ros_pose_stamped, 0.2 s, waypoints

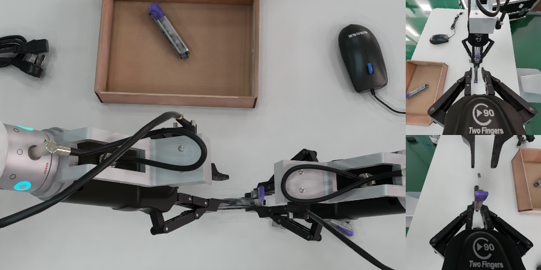R 404 -66 53, 0 67 -74, 100 0 0, 16. L 407 -16 146, 1 -67 -74, -100 -3 2, 27. Camera 299 -2 847, 25 1 -97, 0 -100 -1
right_pose: {position: {x: 0.4035, y: -0.0657, z: 0.0528}, orientation: {x: -0.660, y: -0.660, z: -0.254, w: 0.252}}
right_gripper: {position: 0.0162}
left_pose: {position: {x: 0.4068, y: -0.0162, z: 0.1457}, orientation: {x: 0.673, y: -0.646, z: 0.253, w: 0.256}}
left_gripper: {position: 0.0273}

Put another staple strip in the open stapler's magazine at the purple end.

right_pose: {position: {x: 0.4035, y: -0.0640, z: 0.0411}, orientation: {x: -0.661, y: -0.659, z: -0.254, w: 0.253}}
right_gripper: {position: 0.0000}
left_pose: {position: {x: 0.4089, y: 0.0205, z: 0.1173}, orientation: {x: 0.695, y: -0.650, z: 0.218, w: 0.215}}
left_gripper: {position: 0.0276}
